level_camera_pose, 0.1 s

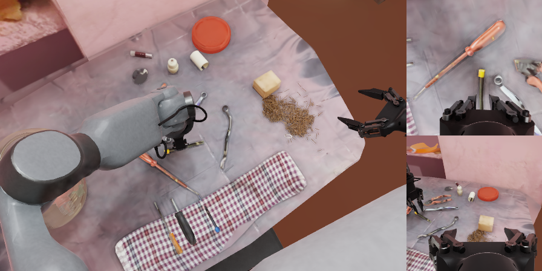R 348 853 372, -64 56 53, 64 1 77, 89. L -68 1074 345, 0 100 1, -27 -1 96, 25. Camera 1110, 0 95 33, 100 0 0
R587713343436556553564501577089 L483768336500600501473499596025

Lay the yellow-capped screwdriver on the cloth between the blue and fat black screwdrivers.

L484773336501600501473499596027
